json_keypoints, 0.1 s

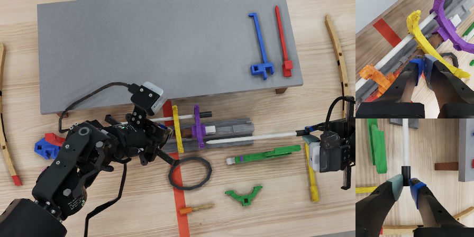R 276 -250 66, 46 50 -73, 86 -4 51, 10. L 307 11 69, 21 -60 -77, -65 -68 35, 0. Camera 130 14 824, 26 -3 -97, -12 -99 0
{"right": {"points": [220.6, -310.2, 154.1, 262.7, -249.5, 58.4, 288.6, -250.6, 73.9]}, "left": {"points": [281.4, 82.8, 161.2, 300.7, 3.8, 72.4, 313.6, 17.3, 65.4]}}

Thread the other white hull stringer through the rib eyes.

{"right": {"points": [220.7, -311.1, 154.3, 268.0, -251.5, 61.0, 285.1, -252.2, 71.3]}, "left": {"points": [281.3, 82.9, 161.1, 300.6, 3.8, 72.3, 313.5, 17.4, 65.3]}}
